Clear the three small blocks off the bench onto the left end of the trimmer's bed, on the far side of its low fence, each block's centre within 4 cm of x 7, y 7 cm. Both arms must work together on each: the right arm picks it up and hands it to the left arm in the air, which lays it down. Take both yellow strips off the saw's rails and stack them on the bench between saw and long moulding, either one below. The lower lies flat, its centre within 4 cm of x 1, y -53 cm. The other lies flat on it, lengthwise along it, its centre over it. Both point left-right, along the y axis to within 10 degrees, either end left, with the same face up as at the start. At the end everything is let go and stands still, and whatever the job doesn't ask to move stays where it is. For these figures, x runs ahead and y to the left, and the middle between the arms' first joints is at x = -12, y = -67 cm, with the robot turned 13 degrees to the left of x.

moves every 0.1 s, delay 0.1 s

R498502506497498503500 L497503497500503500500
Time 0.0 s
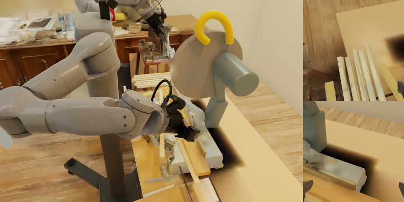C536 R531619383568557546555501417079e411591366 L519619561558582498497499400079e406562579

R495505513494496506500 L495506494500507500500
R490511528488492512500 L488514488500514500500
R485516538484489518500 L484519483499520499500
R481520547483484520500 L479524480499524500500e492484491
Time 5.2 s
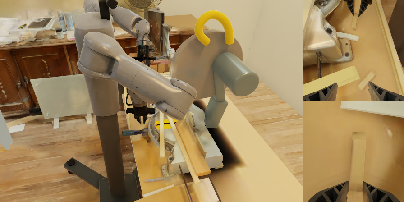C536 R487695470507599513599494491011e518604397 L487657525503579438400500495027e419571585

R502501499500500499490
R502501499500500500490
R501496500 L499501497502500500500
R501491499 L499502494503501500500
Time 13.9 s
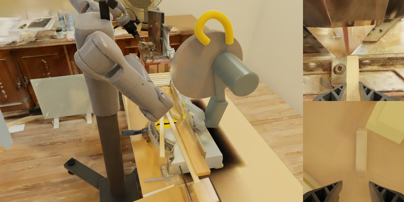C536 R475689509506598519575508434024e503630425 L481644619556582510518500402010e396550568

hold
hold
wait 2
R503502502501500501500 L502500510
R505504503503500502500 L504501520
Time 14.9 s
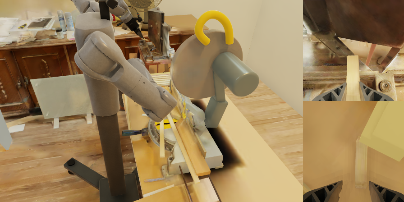C536 R478693511502597524575515435024e506627422 L485645640557582510519499402010e405559577

R501508500 L508504550501497500490
R500505499e506494501 L505503532
R500502499500500500477e506493502 L502501515
R500502499500500500476 L500500505
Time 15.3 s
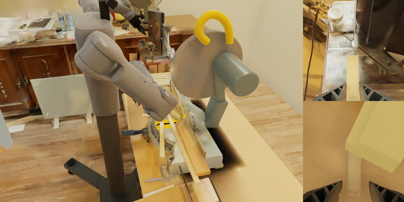C536 R479695511501597524574515435011e507626422 L487646655557581512521500402010e415568583

R499501500500500500489 L499501501
R500501500500500500491
R500501500500500500491
R500501500500500500491
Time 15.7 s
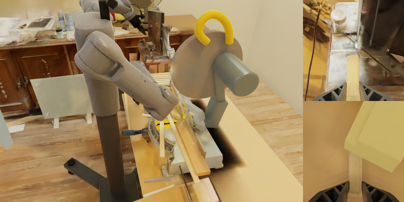C536 R479695511501597525574515435010e508626422 L487646655557582512521500402010e415569583

R500497500
R499493500
R496487500503496500491
R493482501505491500491e512487495
R491484498509484499491e514484487
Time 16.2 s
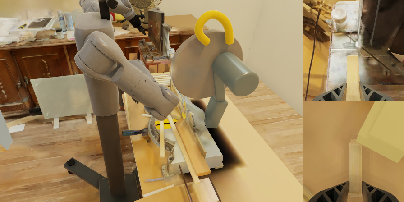C536 R476691511499596528578518440010e509624420 L487646655556582512521500402011e415569583

R491486497513479497491
R497487488514479494491
R504486483515479493491
R514485476515481490491
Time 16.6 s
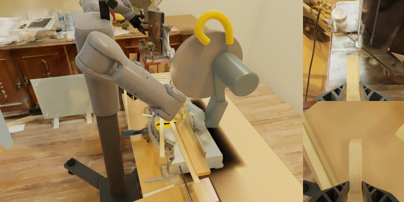C536 R473684510493588548594522474010e514616409 L487646655556582512521500402011e415569583

R524484471515483487491
R525484470514487486491
R528485471513490486491
R519490478509493491491
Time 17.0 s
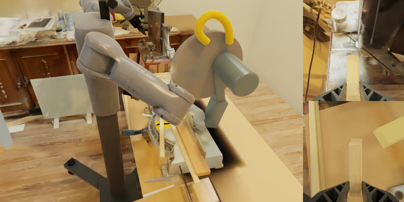C536 R481677500496575566600505500010e515604392 L487646655556582512521500402011e415569583

R514495485506497494491
R506497493503499497491
R502499497
R501499500
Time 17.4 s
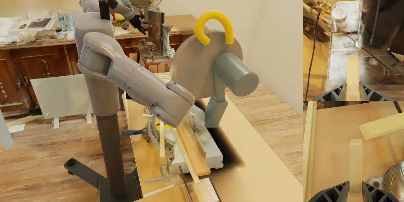C536 R485676496498572569600500502010e514599384 L487646655556582512521500402011e415569583

hold
hold
L503502501
L506504502
L513509502499500501490
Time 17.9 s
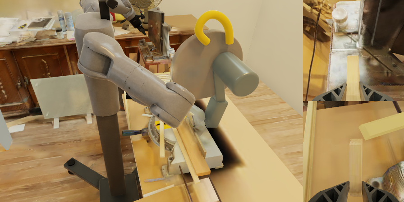C536 R485676496498572569600500502010e514599384 L488647656556582512521500402011e417570584

L517513504499500502490
L516516503
L512517502500500501490
L506518501
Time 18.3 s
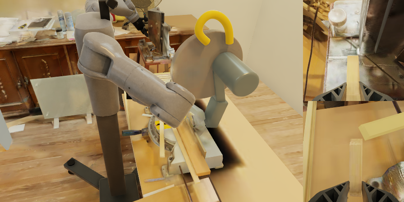C536 R485676496498572569600500502010e514599384 L493654657554583512521500402011e422575585

L503517500
L499514500
L498512500
L499509500
